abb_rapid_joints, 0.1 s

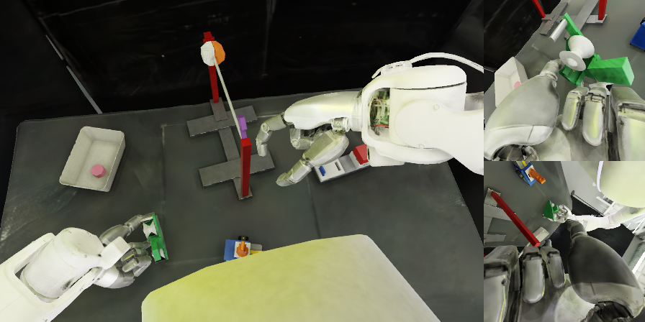R joints 144 -54 -48 118 -37 14 -5, 365 -58 336, -34 51 -79, -94 -24 25, 52, tips -55 -65 201, -52 -127 200, -27 -77 97, -7 -79 92, 11 -86 82. L joints 60 -76 1 112 46 -41 -27, 364 209 81, 55 -75 -36, -55 0 -83, 45, tips -52 67 197, -53 124 198, -27 78 98, -6 80 93, 13 86 84. Camera 171 32 800, 41 -7 -91, -17 -99 0
T_ROB_R: MoveAbsJ [144.3,-54.1,-47.6,117.7,-37.1,14.4,-5.1], vmax, fine, tool0;
T_ROB_R: g_MoveTo 51.9;
T_ROB_R: Set_thumb [-55.4,-64.7,201.0];
T_ROB_R: Set_index [-51.7,-127.0,200.4];
T_ROB_R: Set_middle [-27.2,-76.9,96.7];
T_ROB_R: Set_ring [-7.4,-79.1,91.7];
T_ROB_R: Set_little [11.3,-86.3,81.5];
T_ROB_L: MoveAbsJ [60.0,-76.4,1.4,111.9,46.1,-41.1,-26.8], vmax, fine, tool0;
T_ROB_L: g_MoveTo 45.2;
T_ROB_L: Set_thumb [-52.2,66.6,197.2];
T_ROB_L: Set_index [-52.6,123.9,197.5];
T_ROB_L: Set_middle [-26.6,77.9,98.5];
T_ROB_L: Set_ring [-5.5,79.6,93.5];
T_ROB_L: Set_little [12.5,85.5,84.1];

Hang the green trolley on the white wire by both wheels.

T_ROB_R: MoveAbsJ [144.3,-51.8,-47.0,119.2,-41.2,12.4,-5.0], vmax, fine, tool0;
T_ROB_R: g_MoveTo 54.4;
T_ROB_R: Set_thumb [-55.4,-64.9,201.0];
T_ROB_R: Set_index [-51.5,-126.5,200.4];
T_ROB_R: Set_ring [-7.5,-79.2,91.5];
T_ROB_L: MoveAbsJ [59.5,-75.4,2.3,111.3,51.8,-42.6,-26.8], vmax, fine, tool0;
T_ROB_L: g_MoveTo 0.0;
T_ROB_L: Set_ring [-5.4,79.5,93.6];
